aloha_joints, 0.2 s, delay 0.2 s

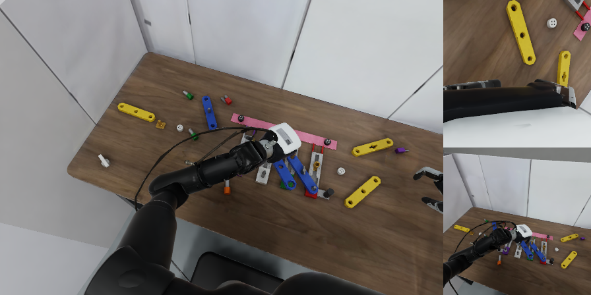R joints -67 -82 118 -11 -1 7 -43, 419 -349 136, 15 32 -94, 79 53 31, 47, tips -49 124 171, -44 188 168, -39 122 101, -55 121 97, -76 122 92. L joints -35 19 -38 -22 69 16 -68, 411 37 83, -5 5 -100, 66 -75 -7, 30, tips 29 132 176, 27 178 174, 27 120 107, 46 120 106, 67 124 106. Camera 56 99 807, 42 13 -90, 31 -95 0
[-0.611, 0.337, -0.669, -0.376, 1.212, 0.275, -1.194, 0.31, 0.029, 0.132, 0.176, 0.027, 0.178, 0.174, 0.027, 0.120, 0.107, 0.046, 0.120, 0.106, 0.067, 0.124, 0.106, -1.177, -1.432, 2.055, -0.200, -0.024, 0.129, -0.744, 0.49, -0.049, 0.124, 0.171, -0.044, 0.188, 0.168, -0.039, 0.122, 0.101, -0.055, 0.121, 0.097, -0.076, 0.122, 0.092]

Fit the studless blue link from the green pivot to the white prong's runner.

[-0.590, 0.328, -0.639, -0.358, 1.214, 0.241, -1.166, 0.14, 0.029, 0.132, 0.176, 0.027, 0.178, 0.174, 0.027, 0.120, 0.107, 0.046, 0.120, 0.106, 0.067, 0.124, 0.106, -1.177, -1.432, 2.055, -0.200, -0.024, 0.129, -0.744, 0.47, -0.048, 0.124, 0.171, -0.045, 0.188, 0.168, -0.039, 0.122, 0.101, -0.055, 0.121, 0.097, -0.076, 0.122, 0.092]
